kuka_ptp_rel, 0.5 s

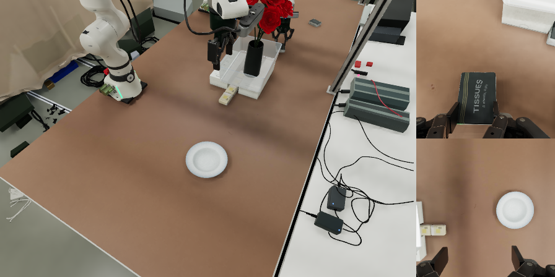R joints 7 4 -13 -93 1 98 -5, 586 -579 426, 3 -1 -100, 0 -100 1, 88. L joints 20 45 -44 -120 -27 177 87, 599 244 41, 21 -54 -82, -92 -39 2, 49. Camera 855 -1141 872, -30 50 -81, 87 49 -2

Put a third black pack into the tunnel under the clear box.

L: PTP_REL {A1 0.03, A2 -0.53, A3 -0.05, A4 -0.12, A5 -0.20, A6 -0.29, A7 -0.07}
L: GRIP(49.6)
